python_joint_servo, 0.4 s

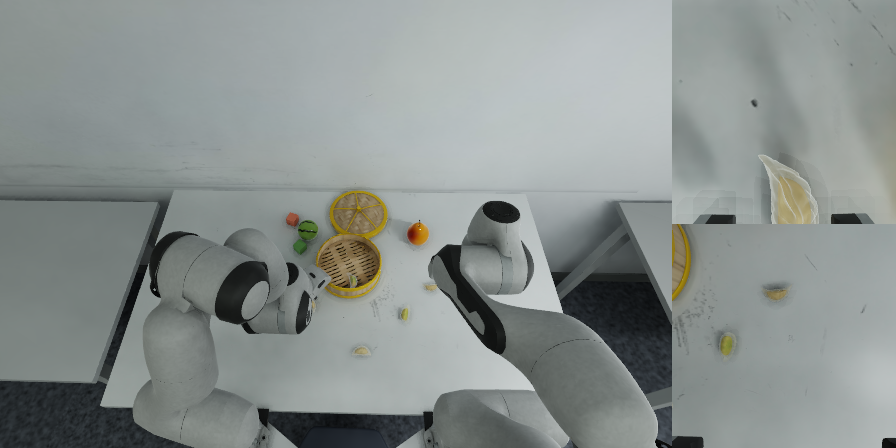R joints 1 -38 0 -159 -1 119 46, 320 -299 296, -4 -1 -100, 0 -100 1, 78. L joints -14 21 -16 -156 -25 188 -5, 369 122 31, 14 -12 -98, 71 -67 19, 42. Camera -115 1 1185, 56 3 -83, 2 -100 -2
right.servo_j([0.013, -0.663, 0.000, -2.779, -0.010, 2.069, 0.801])
right.gripper.move(0.078)
left.servo_j([-0.241, 0.370, -0.278, -2.724, -0.431, 3.279, -0.087])
left.gripper.move(0.042)

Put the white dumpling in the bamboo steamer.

left.servo_j([-0.238, 0.420, -0.277, -2.689, -0.426, 3.289, -0.080])
left.gripper.move(0.045)
